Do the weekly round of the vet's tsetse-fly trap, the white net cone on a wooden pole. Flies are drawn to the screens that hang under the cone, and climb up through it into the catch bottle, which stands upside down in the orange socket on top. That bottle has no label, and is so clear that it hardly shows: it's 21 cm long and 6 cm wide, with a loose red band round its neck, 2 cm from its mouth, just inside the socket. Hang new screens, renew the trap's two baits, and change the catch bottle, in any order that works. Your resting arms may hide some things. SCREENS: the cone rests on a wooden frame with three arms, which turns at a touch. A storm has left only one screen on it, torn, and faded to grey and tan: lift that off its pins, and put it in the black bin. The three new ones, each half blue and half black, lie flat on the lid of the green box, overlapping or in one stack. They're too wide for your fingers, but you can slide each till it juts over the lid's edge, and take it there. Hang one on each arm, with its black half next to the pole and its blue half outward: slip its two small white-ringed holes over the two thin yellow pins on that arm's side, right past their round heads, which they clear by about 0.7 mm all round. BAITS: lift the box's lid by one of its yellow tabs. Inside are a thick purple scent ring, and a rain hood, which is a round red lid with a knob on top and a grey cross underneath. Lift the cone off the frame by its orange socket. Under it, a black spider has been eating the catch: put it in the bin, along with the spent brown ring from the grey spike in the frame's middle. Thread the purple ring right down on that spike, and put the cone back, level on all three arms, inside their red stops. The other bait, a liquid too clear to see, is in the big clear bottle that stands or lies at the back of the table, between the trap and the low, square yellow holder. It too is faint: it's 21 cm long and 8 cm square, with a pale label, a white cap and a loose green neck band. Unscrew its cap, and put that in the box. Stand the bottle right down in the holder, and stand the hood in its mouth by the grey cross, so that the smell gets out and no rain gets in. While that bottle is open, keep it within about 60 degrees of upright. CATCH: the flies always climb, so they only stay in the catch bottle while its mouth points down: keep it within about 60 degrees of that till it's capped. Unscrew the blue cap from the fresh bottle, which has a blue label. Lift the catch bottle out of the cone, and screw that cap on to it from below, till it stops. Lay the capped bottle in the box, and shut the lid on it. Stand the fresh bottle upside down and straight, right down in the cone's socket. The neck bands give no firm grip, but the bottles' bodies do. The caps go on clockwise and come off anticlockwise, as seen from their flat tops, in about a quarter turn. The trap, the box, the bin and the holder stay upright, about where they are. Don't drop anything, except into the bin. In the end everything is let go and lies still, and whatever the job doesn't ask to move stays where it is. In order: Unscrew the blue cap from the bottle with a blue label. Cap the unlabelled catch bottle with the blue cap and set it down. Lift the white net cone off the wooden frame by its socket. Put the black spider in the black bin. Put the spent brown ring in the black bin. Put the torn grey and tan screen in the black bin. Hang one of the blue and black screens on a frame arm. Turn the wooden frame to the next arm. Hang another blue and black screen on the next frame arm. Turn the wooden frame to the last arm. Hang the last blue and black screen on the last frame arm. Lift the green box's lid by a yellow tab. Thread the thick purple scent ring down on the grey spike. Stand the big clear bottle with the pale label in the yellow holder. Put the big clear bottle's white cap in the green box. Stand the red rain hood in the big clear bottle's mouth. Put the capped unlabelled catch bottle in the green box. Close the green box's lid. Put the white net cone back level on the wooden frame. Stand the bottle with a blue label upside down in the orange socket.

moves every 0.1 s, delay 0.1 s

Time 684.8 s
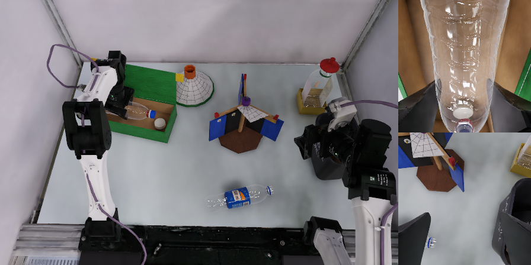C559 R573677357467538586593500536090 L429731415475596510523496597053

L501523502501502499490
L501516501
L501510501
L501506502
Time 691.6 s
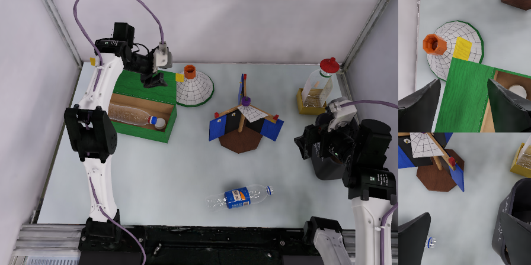C559 R573677357467538586593500536090 L472693419581554524503537407056

L507496499500503495500
L505496499500502497500
L504497500
L502498501
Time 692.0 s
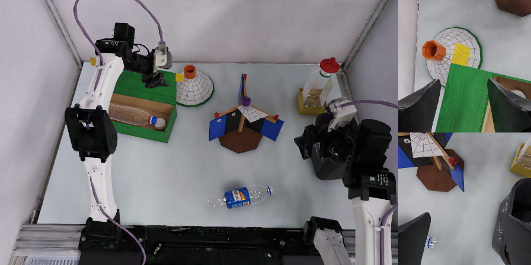C559 R573677357467538586593500536090 L474692419583551522502536407056

hold
hold
hold
hold
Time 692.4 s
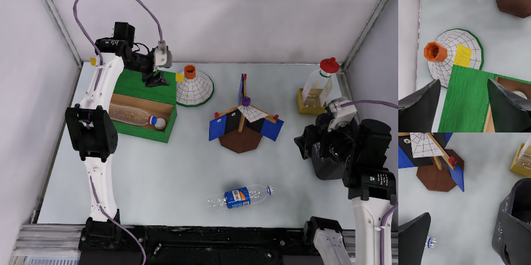C559 R573677357467538586593500536090 L474692419583550522502537407056

hold
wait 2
L511506505501499500500
L523511509502499500500
L530516511502499500493
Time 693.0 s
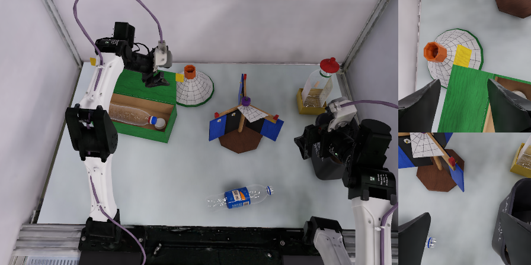C559 R573677357467538586593500536090 L475692419584550522502537407056

L533522509501499501493
L527524508500498501487
L519525508499498502492
L510520508499497502494
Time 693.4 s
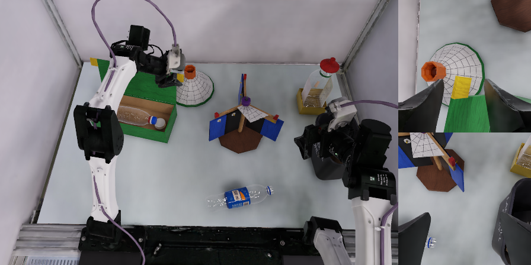C559 R573677357467538586593500536090 L485695420585549520500538407045

L504515508499497503500
L500510506500497503500
L498507505500497502500
L495496506512492502500
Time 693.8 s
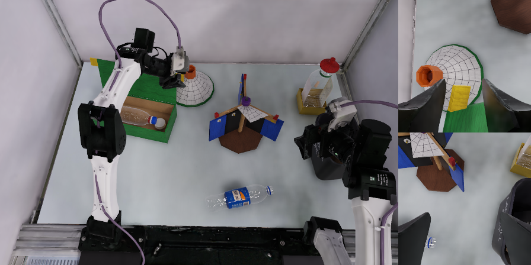C559 R573677357467538586593500536090 L487699421585549519500536407042

L492487507524487502500
L488484492530484504500
L485477480531482505500
L483483476532480506494
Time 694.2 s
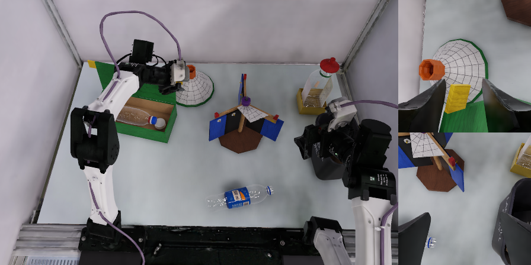C559 R573677357467538586593500536090 L486701417582547533506549413042

L482487476534479506494
L482492478535478508492
L482495480535478509500
L481497485535477510493
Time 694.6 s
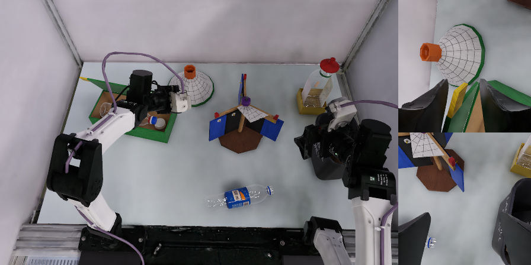C559 R573677357467538586593500536090 L482705404572544554512569429035

L479498488536476511495
L479501491535476513493
L480503492534476514495
L483508495529478514500
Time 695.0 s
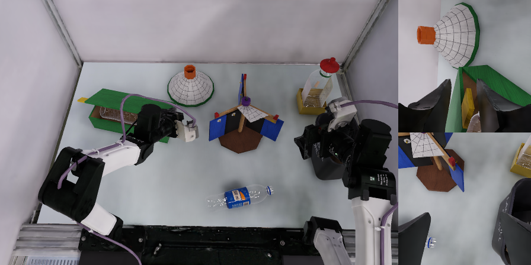C559 R573677357467538586593500536090 L480716394557539572510584447027

L485517496525480515500
L484513501521481513500
L484503504520483510500
L486496506518485508500
